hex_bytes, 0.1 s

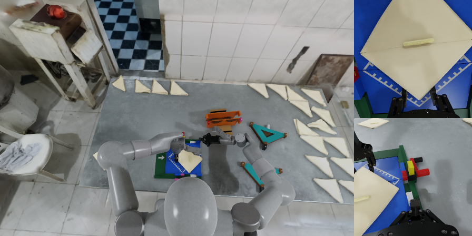R 159 1161 482, -91 38 19, 21 0 98, 0. L -2 1191 372, 0 100 1, -4 1 -100, 42. Camera 1227, 0 87 49, 100 0 0

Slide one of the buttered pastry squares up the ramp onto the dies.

800800800800800800FFF85F8108127F8808801C66
